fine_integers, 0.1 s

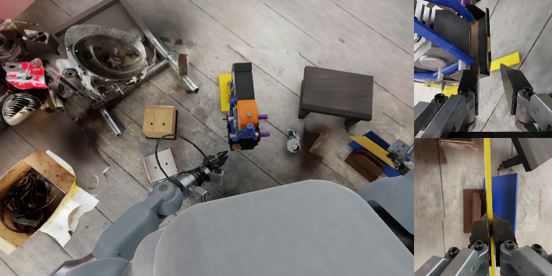R 143 -581 282, 33 -11 -94, 60 -74 30, 4. L 278 -78 159, 41 -75 -52, -70 12 -71, 22. Camera 102 32 1203, 24 -5 -97, -22 -98 0
14323,-58131,28207,27083,10123,4045,403,27825,-7787,15932,13984,-23142,15119,2167

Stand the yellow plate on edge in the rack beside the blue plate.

14217,-60470,26620,28132,9850,3579,0,27831,-7773,15928,13973,-23136,15120,2260
